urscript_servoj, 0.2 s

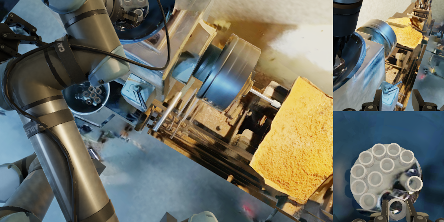R joints -30 -123 -46 -83 75 42, 573 278 1246, 40 13 -91, 26 -96 -2, 25. L joints -29 -67 -97 -138 47 133, 368 318 1310, 40 -69 -60, -87 -50 0, 43. Camera 344 -38 1876, 14 10 -98, 59 -81 0
servoj([-0.5239, -2.1465, -0.8086, -1.4404, 1.3119, 0.7341]) # right
rq_move(183) # right
servoj([-0.5042, -1.1709, -1.6935, -2.4082, 0.8224, 2.3235]) # left
rq_move(129) # left

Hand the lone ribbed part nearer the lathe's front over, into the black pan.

servoj([-0.5509, -2.0760, -0.8457, -1.3833, 1.4416, 0.7168]) # right
rq_move(255) # right
rq_move(126) # left
